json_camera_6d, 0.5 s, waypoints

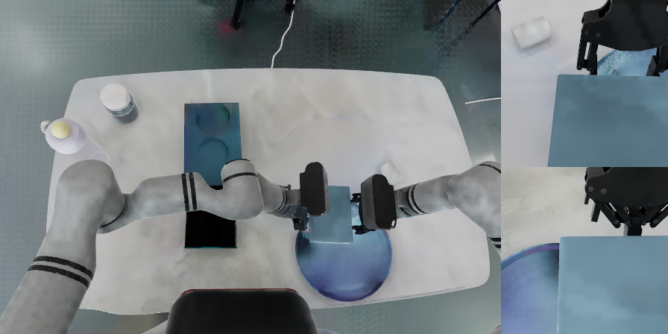R 252 116 760, -30 28 91, 2 -95 30, 57. L 138 113 762, 48 26 84, -1 96 -29, 0. Camera 853, 7 -29 -95
{"right": {"position": [0.252, 0.116, 0.760], "rotation": [-0.953, -0.111, -0.281, 0.023, -0.954, 0.300], "gripper": 0.057}, "left": {"position": [0.138, 0.113, 0.762], "rotation": [0.878, -0.134, -0.458, -0.008, 0.956, -0.295], "gripper": 0.000}}

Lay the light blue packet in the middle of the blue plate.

{"right": {"position": [0.258, 0.140, 0.763], "rotation": [-0.944, -0.155, -0.293, 0.063, -0.952, 0.301], "gripper": 0.058}, "left": {"position": [0.159, 0.134, 0.763], "rotation": [0.867, -0.102, -0.487, -0.056, 0.952, -0.299], "gripper": 0.000}}
